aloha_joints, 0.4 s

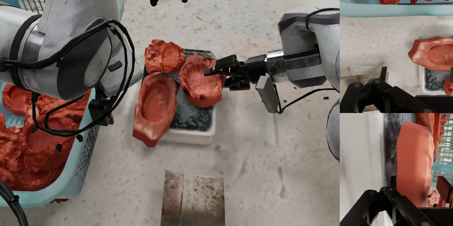R joints -5 30 -1 -114 77 115 -50, 611 -161 125, 16 87 -47, 9 47 88, 61. L joints -6 -15 -20 -125 -5 111 81, 430 86 337, 0 0 -100, 97 -26 0, 88. Camera 77 -4 954, 46 -3 -89, -7 -100 0
[-0.100, -0.258, -0.344, -2.177, -0.093, 1.940, 1.417, 1.00, -0.079, 0.516, -0.011, -1.993, 1.338, 2.006, -0.881, 0.69]

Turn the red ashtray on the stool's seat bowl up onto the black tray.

[-0.100, -0.258, -0.344, -2.177, -0.093, 1.940, 1.417, 1.00, -0.099, 0.515, -0.031, -1.996, 1.322, 1.975, -0.891, 0.81]
